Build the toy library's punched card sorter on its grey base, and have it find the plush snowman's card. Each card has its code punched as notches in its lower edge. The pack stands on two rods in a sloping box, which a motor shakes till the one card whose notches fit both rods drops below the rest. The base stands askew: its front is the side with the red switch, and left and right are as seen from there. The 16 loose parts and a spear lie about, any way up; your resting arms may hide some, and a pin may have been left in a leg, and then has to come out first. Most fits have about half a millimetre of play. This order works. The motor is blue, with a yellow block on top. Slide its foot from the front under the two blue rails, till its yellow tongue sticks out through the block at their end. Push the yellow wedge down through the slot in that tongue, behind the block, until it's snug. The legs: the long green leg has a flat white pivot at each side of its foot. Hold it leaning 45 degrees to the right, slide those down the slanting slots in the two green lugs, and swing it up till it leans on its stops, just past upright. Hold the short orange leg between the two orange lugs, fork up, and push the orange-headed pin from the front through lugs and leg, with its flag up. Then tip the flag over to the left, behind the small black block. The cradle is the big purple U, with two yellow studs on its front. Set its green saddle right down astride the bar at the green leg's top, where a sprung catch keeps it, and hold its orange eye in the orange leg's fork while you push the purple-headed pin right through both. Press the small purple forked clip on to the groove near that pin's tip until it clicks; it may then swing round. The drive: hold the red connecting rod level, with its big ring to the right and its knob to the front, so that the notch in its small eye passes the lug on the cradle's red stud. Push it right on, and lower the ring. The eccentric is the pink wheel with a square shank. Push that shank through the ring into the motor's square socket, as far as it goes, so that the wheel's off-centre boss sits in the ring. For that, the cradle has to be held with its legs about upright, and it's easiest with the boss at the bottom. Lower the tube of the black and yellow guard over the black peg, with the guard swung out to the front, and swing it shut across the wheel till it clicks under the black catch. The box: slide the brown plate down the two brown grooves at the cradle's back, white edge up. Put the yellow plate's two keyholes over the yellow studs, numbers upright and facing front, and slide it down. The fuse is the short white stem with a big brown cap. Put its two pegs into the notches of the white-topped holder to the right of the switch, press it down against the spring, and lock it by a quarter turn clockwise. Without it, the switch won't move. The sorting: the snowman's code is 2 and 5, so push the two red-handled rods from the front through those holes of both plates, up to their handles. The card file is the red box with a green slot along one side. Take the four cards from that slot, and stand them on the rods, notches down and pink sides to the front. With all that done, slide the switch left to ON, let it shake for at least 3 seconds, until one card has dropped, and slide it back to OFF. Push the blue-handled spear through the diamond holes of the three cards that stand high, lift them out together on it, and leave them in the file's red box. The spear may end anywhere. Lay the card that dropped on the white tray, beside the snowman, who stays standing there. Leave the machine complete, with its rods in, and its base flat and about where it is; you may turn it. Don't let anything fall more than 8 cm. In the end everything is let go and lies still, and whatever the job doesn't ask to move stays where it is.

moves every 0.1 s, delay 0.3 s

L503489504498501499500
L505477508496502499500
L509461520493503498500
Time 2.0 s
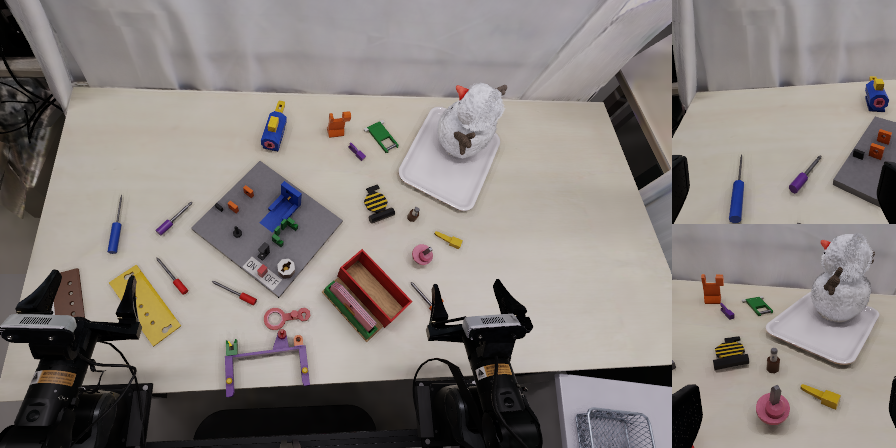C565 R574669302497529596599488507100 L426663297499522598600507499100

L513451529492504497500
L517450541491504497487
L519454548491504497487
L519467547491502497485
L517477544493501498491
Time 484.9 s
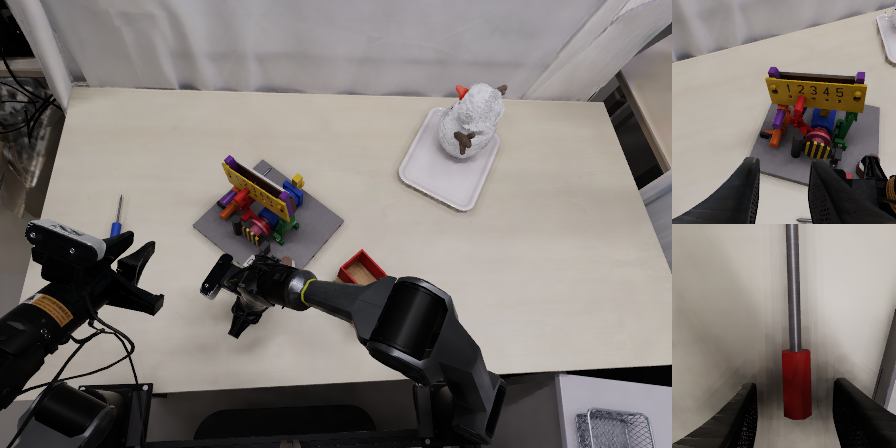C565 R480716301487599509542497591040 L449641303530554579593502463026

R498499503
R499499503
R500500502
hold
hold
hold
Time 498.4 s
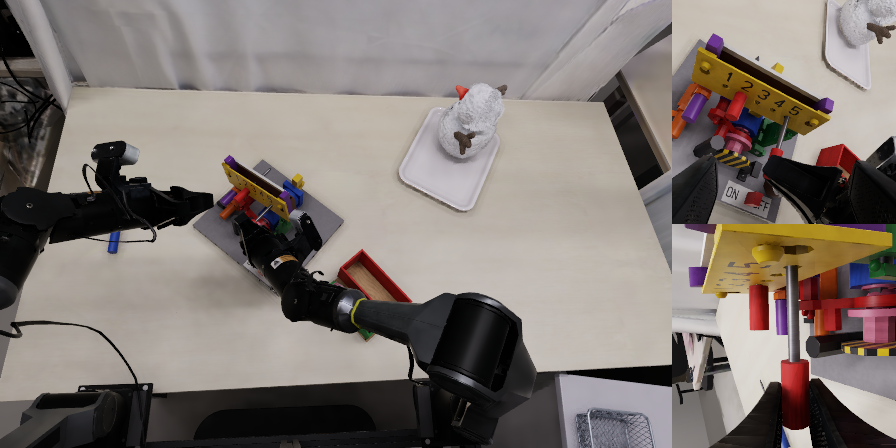C565 R478683329450554568544583466013 L461653327561562548578444472070

R507499509
R507499510
R507499510
R507499509
R507499509
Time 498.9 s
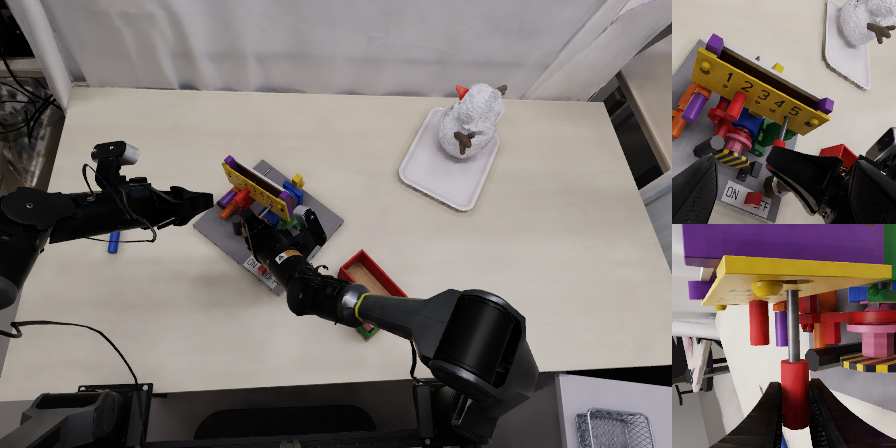C565 R480683332450554568544583466013 L461653327561562548578444472070

R506499509
R504498506
R504498505
R504499506
R504498506
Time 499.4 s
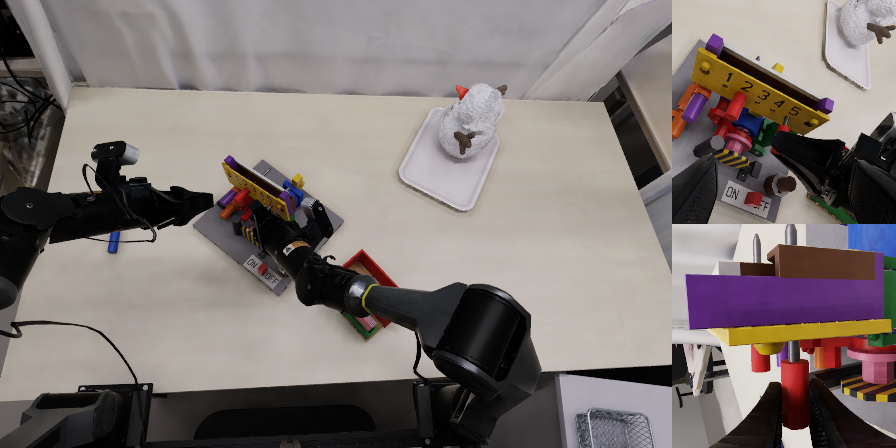C565 R483683336450554568544583466013 L461653327561562548578444472070

R504498506
R503498505
R503499505
R503498505
R502498504
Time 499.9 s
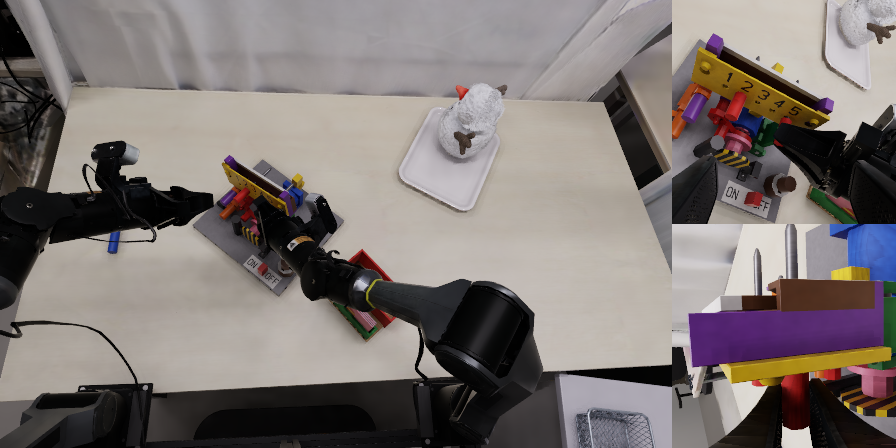C565 R484683338450554568544583466013 L461653327561562548578444472070

R501498503
R501499502
R501498503
R501499503
R501499502
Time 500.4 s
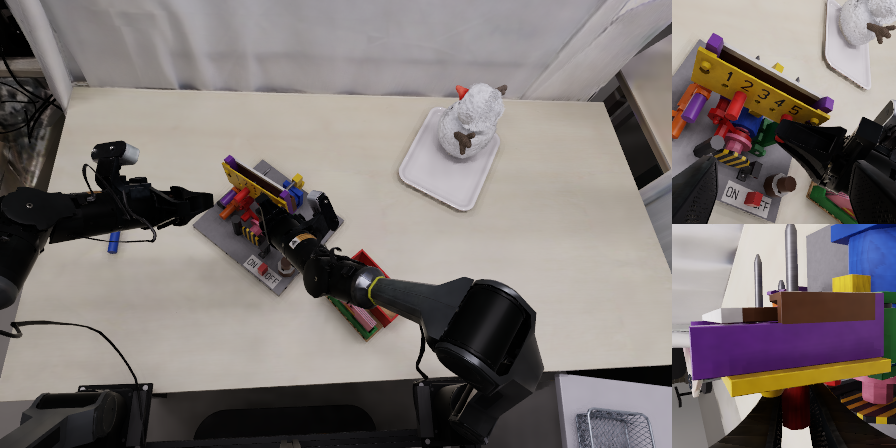C565 R485683339450554567544583466013 L461653327561562548578444472070

R501498502
R501499502
R501499502
R501499502
R501499502
R501499502
R501499502
R501499502
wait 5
R501499501501500500514
R501499501501500500513
R501500501501500500510
R496502495
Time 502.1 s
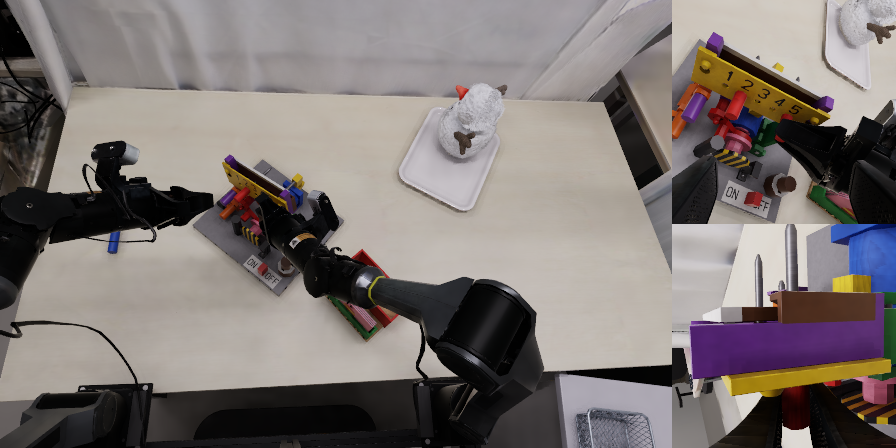C565 R485683339450554568544583466015 L461653327561562548578444472070

R496503494
R497503494
R497503495
R498503496
R498503496
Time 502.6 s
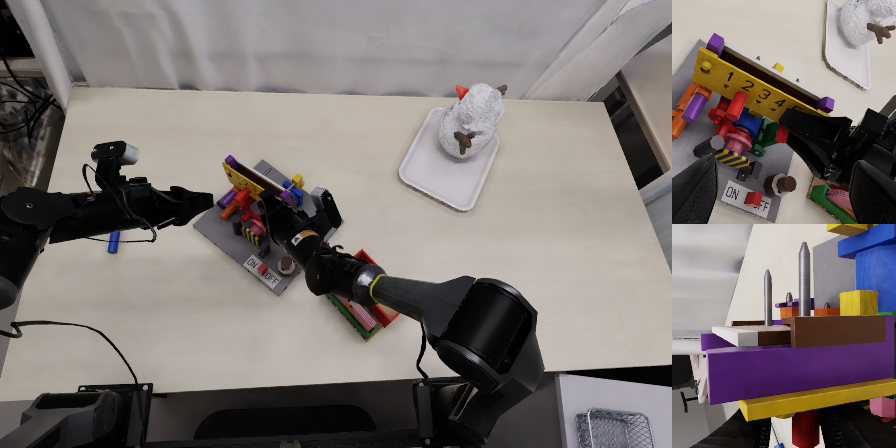C565 R486682340451552569543584467025 L461653327561562548578444472070

R499503497
R499502498
R499502498
R499501498
hold
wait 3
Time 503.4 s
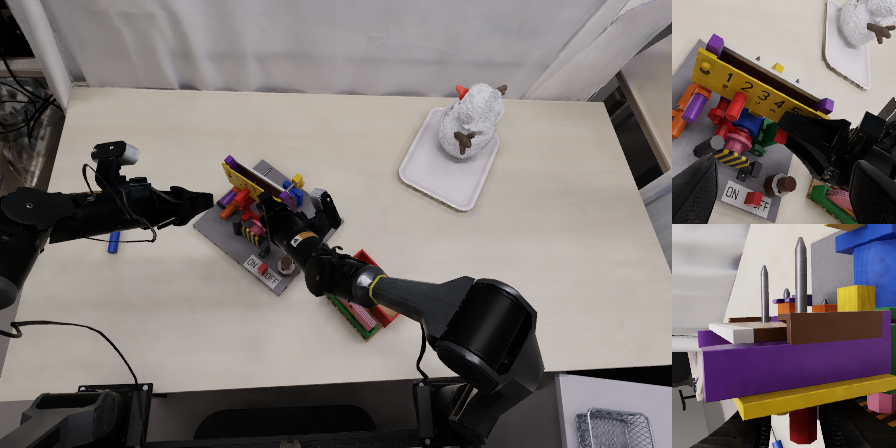C565 R485683340450553569543584467025 L461653327561562548578444472070

R505494491
R509488482500499500500
R516485475502497497500
R521485472503495494500
R523492477506492489500
R523499483507489485500
R521504486508488483500
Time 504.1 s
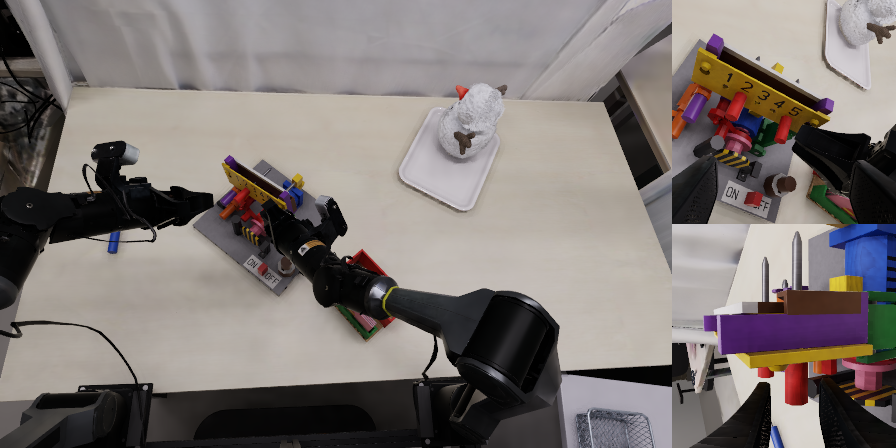C565 R491678331449554568549582471025 L461653327561562548578444472070

R520506486509486482500
R520506487510485482500
R520506487510485482500
R520506487510485482500
R521507487509485482500
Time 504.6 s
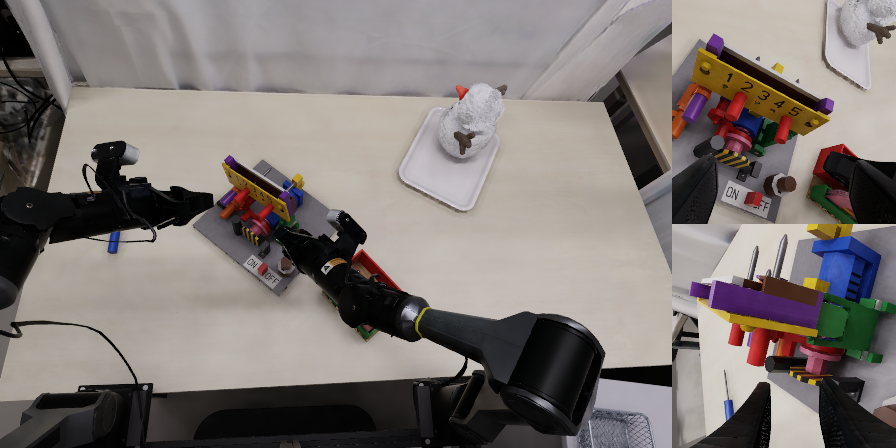C565 R498680324449558564568572489025 L461653327561562548578444472070

R521507487509485483500
R521508486509485483500
R521508485509485483505
R521509485509485483505
R521509485509485483500
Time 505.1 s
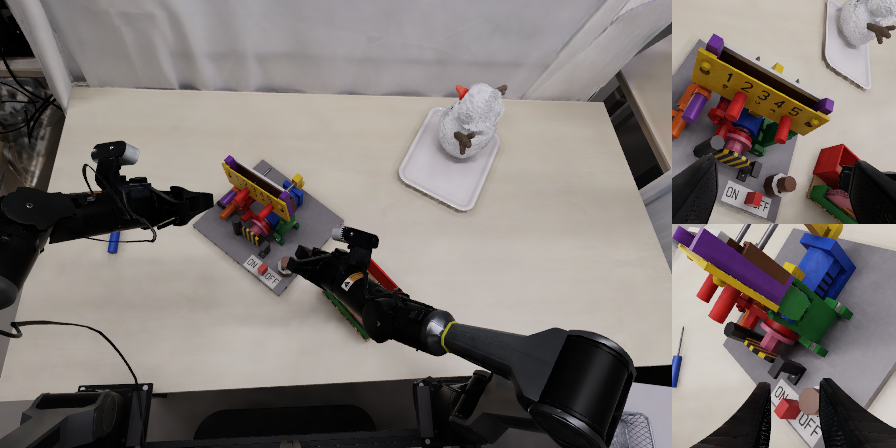C565 R506683317450562561583554514025 L461653327561562548578444472070

R521510485509484483500
R522510485509484483500
R522511484509484483500
R521511484509484484500
R519510486508485486500
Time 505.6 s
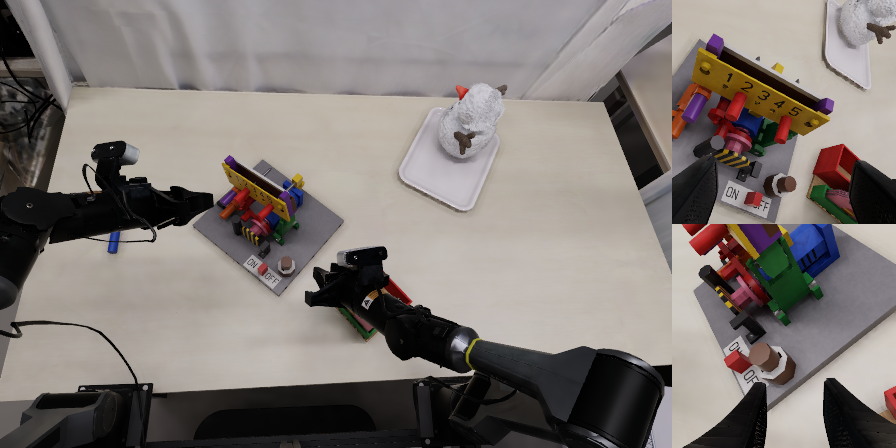C565 R515687310451566557587531539029 L461653327561562548578444472070

R515507490506489489500
R512506492505491491500
R510505494504493492500
R510504495503494494500
R508504495503495495500
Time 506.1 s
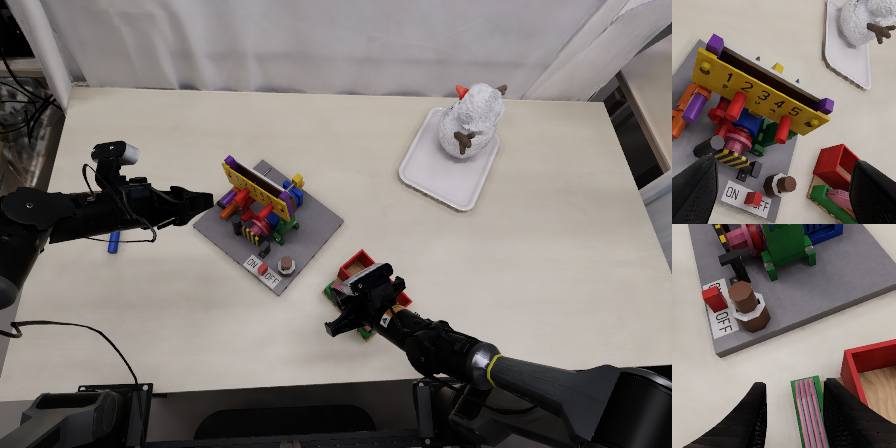C565 R522692303453570554580509559029 L461653327561562548578444472070

R506503497502497497500
R506502497502497497500
R506501498502497497500
R506502497503496496500
R505503498502497496500
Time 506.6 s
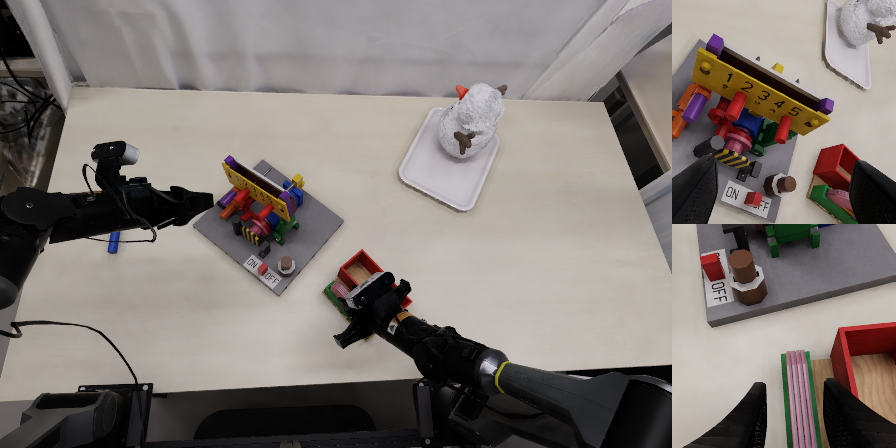C565 R525693301453571553577503564029 L461653327561562548578444472070

R504501500501498498500
R502500501
hold
hold
R501500502
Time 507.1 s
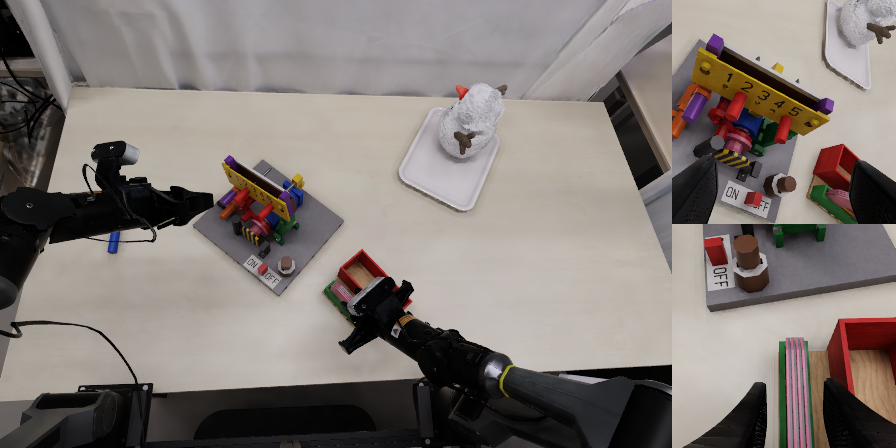C565 R526694300453572552573498568029 L461653327561562548578444472070

R501499502
hold
hold
hold
hold
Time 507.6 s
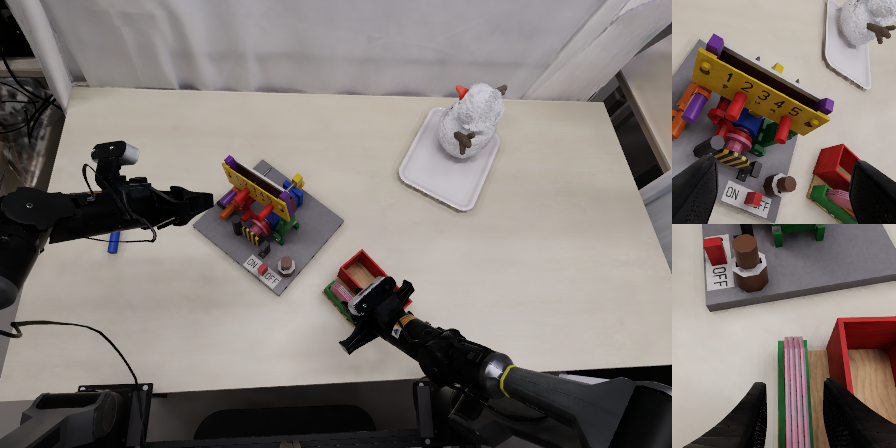C565 R527694300454572552574498568029 L461653327561562548578444472070

R498503502
R496506504
R493510507
R492512509
R492510510
R491508510
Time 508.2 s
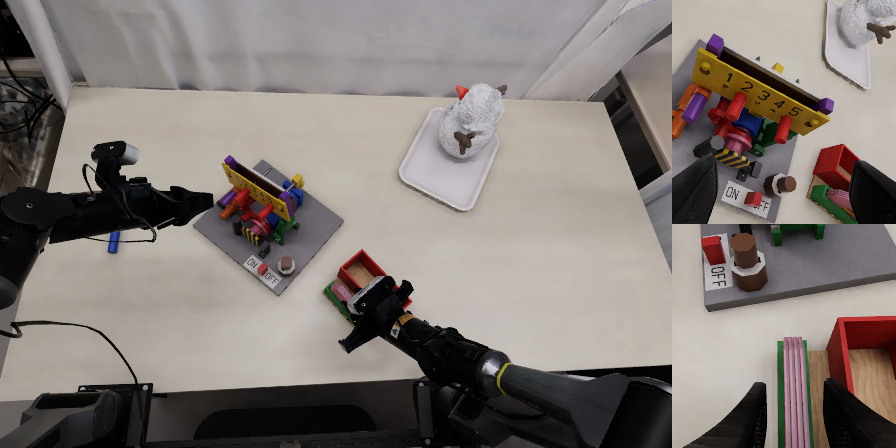C565 R526696300454572552574499568029 L461653327561562548578444472070

R491506509
R491504509
R493501508
R493501508
R492502508
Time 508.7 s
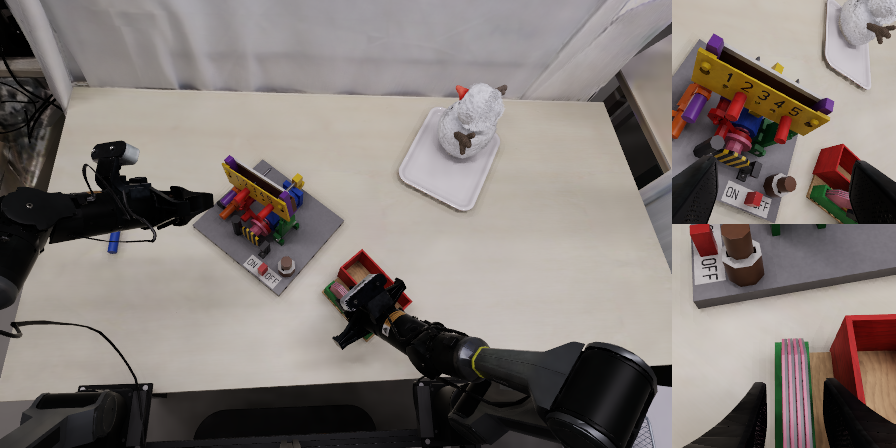C565 R524701303455573551574498568029 L461653327561562548578444472070

R492504508
R493502507
R494500506
R496499505
R496498504
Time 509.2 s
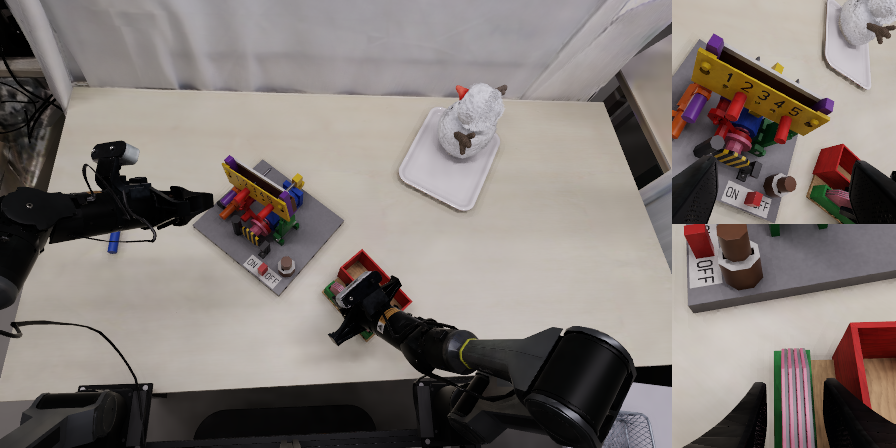C565 R523703304455573552574498567029 L461653327561562548578444472070

R496498504
R496498503
R497499503
R498499502
hold
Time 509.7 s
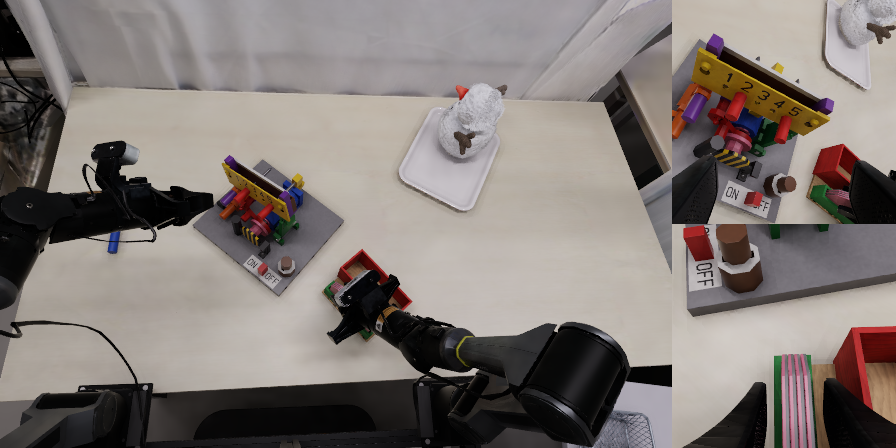C565 R522702305454572552574498567029 L461653327561562548578444472070

hold
hold
hold
R500500500499500500471
R500500500499500500471
R501501499499500500485
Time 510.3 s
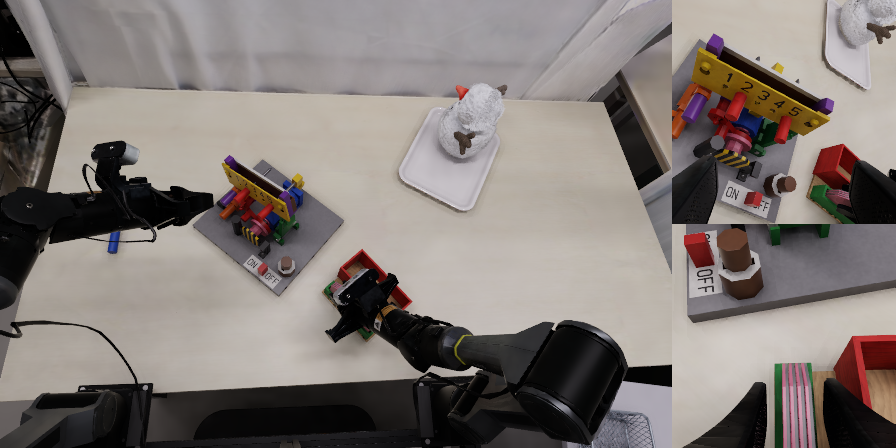C565 R522702305454572552574498567022 L461653327561562548578444472070

R501501499499500500489
R501501499500500500489
R501501499500500500489
hold
hold
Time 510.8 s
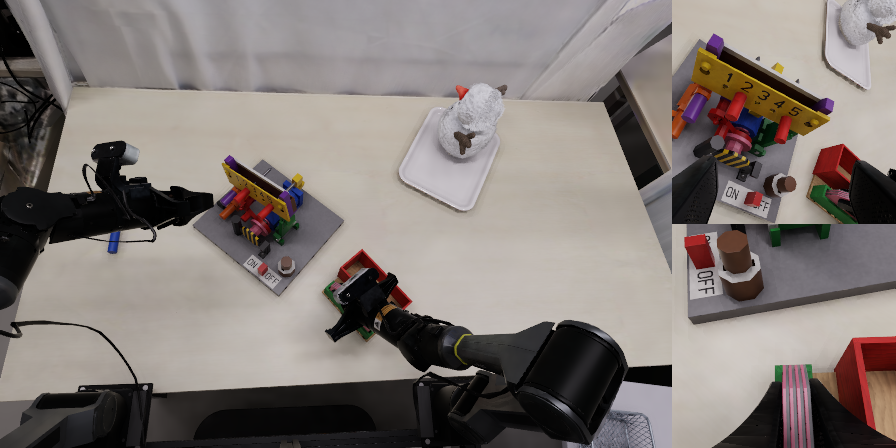C565 R522702306454572552574499567011 L461653327561562548578444472070

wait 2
R500492499 L499500499499497500500
R500484500501500499490 L498500498498494500500
R501477500 L496498496497489499500
R499472502 L494497494496485498500
R491469506500500501490 L491495492496481497500
R484467511500499502490 L490494492497479496500
R474467516500498504490 L490493494498481495500
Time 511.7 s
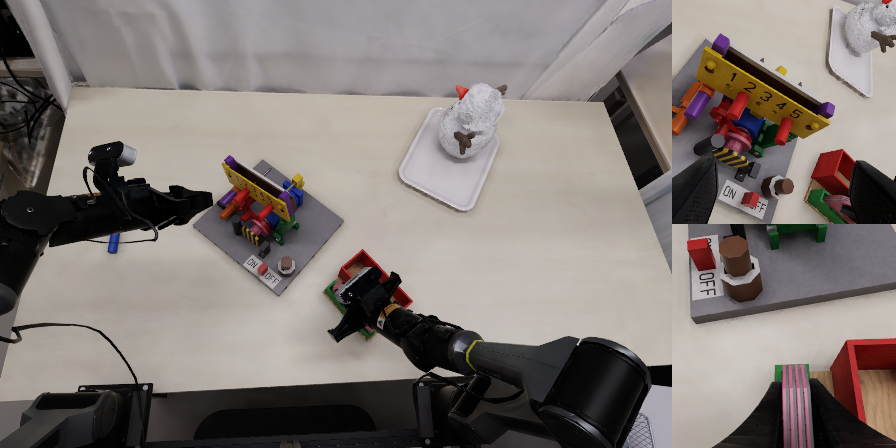C565 R523697305455572552574497567011 L460652326558563552580442481070

R469468520500498505490 L491493496499483495500
R467469522500498506490 L491493496500485495500
R476478517500498504490 L493495497500489496500
R477479516499498503490 L494495498501491496500
R475477518499498503490 L495494497502491496500
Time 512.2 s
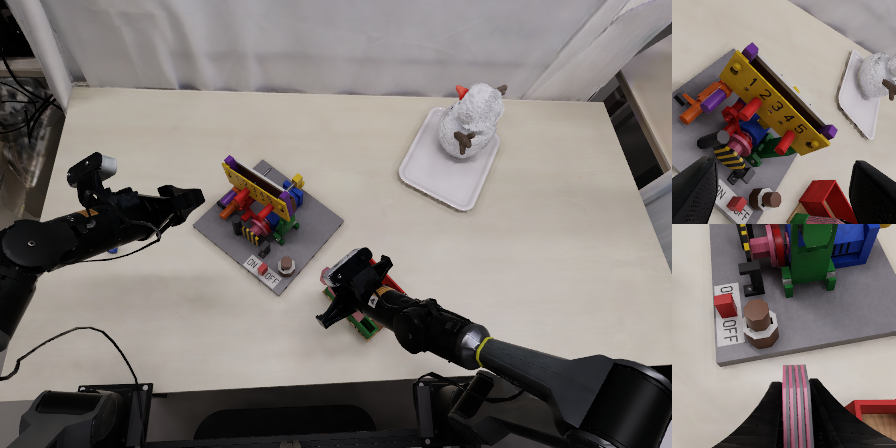C565 R513686310451571550572501569011 L457649324548561563577436503070

R470472522499498504490 L494493497502490496500
R477477517500498503490 L495494498502492497500
R478476517500498503490 L495495499501493497500
R476474518500497503490 L495496498502494498500
R472470522500497503490 L495495498502494497500
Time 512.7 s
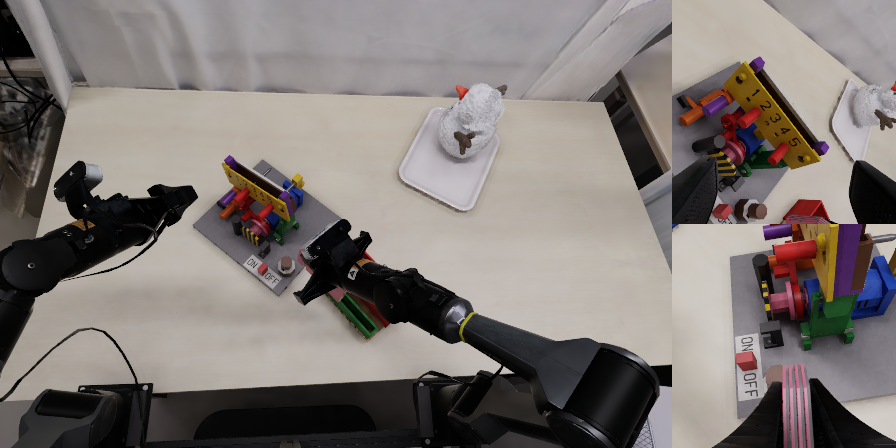C565 R503678317447570548570505571011 L456647322543558569572431512070

R479475517500498503490 L496496499502496498500
R480475517500498502490 L497498500
R478473519500497502490
R474469523500496502490
R480474517501497502490 L498499500
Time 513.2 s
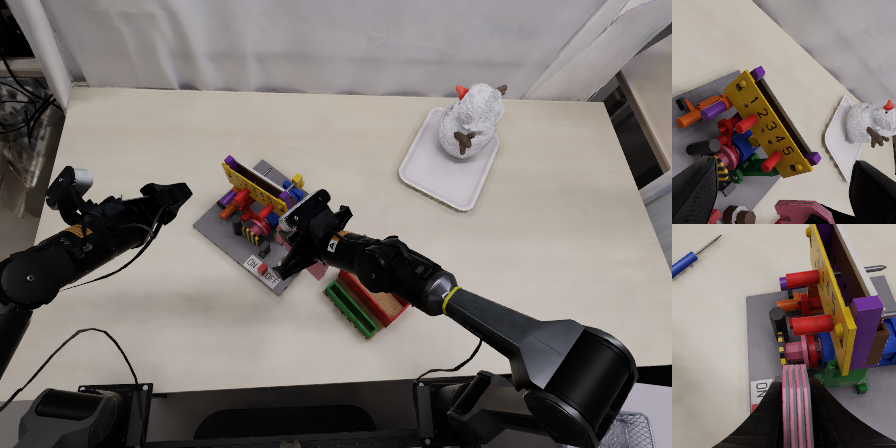C565 R493670325443569545567508574011 L455645322541556572568429516070

R480477519500497500490 L498499500
R477478522499496499490
R473475527499496498490
R481480519500497499490
R482484521499497498490
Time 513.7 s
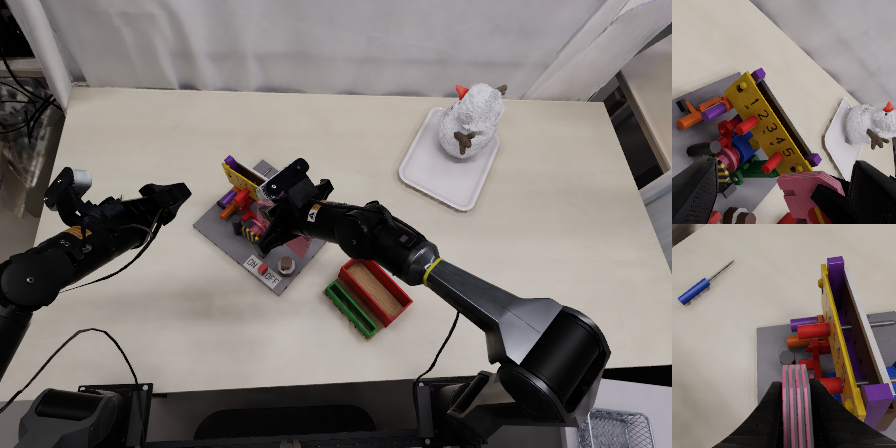C565 R484663332441570541564509576011 L454645322541555573568429516070

R480486525499497496490
R481486525499497496490
R483488527499498495490
R486490527499498494490
R489491524499499494490
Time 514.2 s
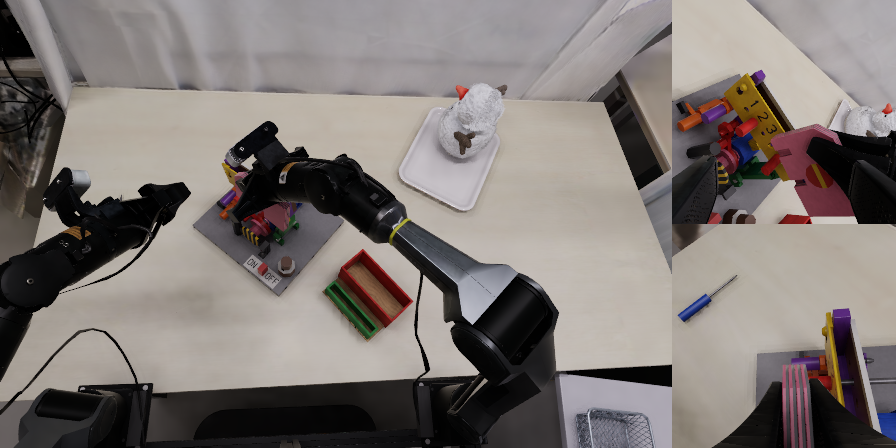C565 R474659343444574537560507580011 L454645322541555573568429516070

R495494521499499494490
R498495518499500495490
R499495516500500496490
R500494513500501497490
R500492509
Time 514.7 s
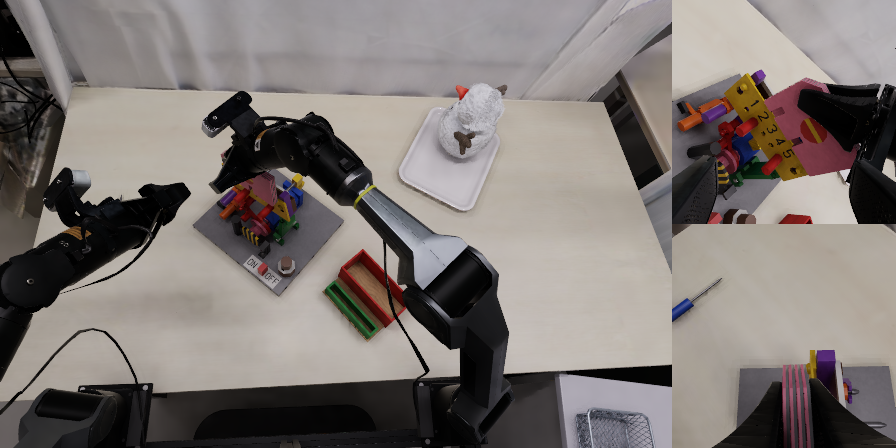C565 R470660352450579534559503581011 L454645322541555573568429516070

R501492507500501498490
R501492507
R502493508501501498490
R503494508501501498490
R502493506
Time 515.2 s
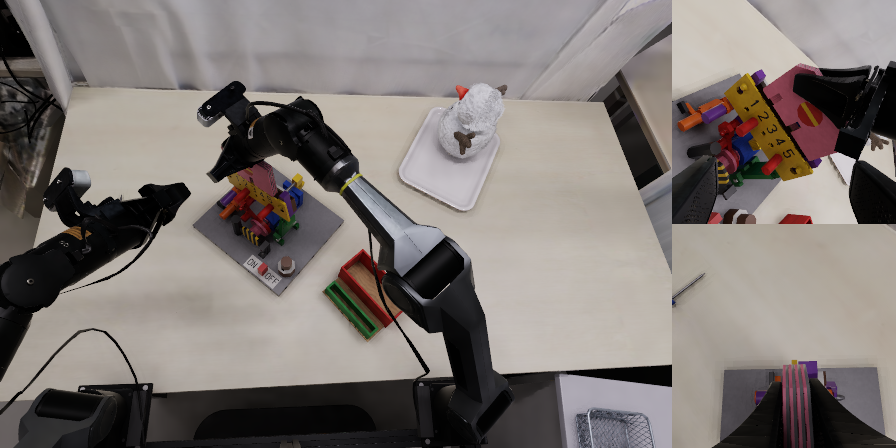C565 R469662356454582533560501580011 L454645322541555573568429516070

R502491504
R502489502
R501489501
R501489500
R501488500
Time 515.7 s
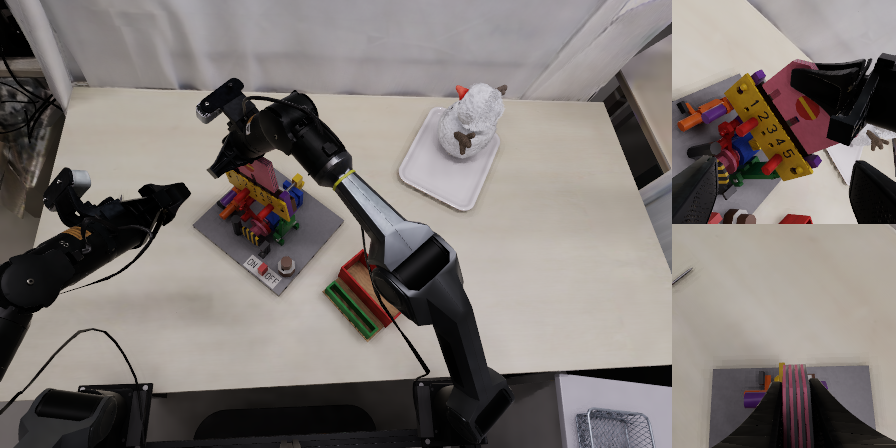C565 R470663358457584533561500580011 L454645322541555573568429516070

R501490500
R501491500
R500493500
R500494499
R500496499
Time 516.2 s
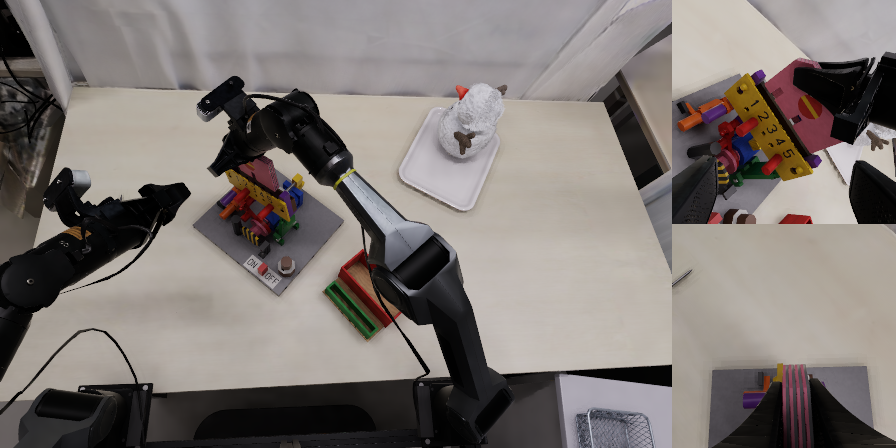C565 R470662359456583534561499579011 L454645322541555573568429516070

hold
hold
hold
hold
hold
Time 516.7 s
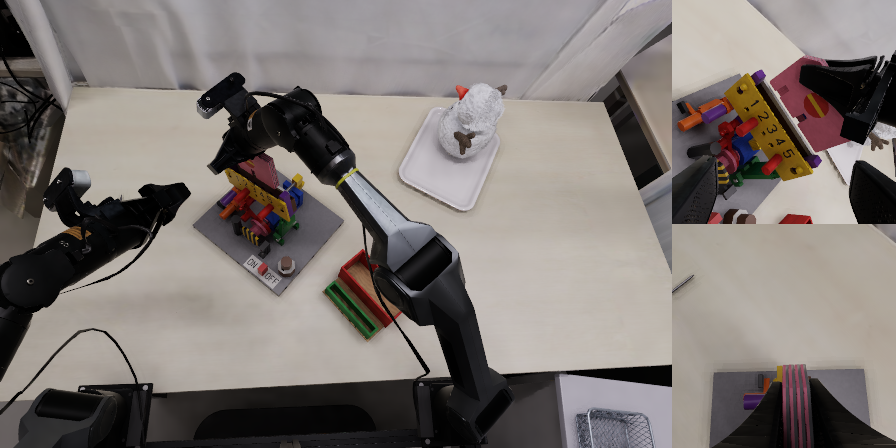C565 R470660359456583535561499579011 L454645322541555573568429516070

R499504498
R498507497
R498507497
R497508498
R498508498
R498507498
R498505499
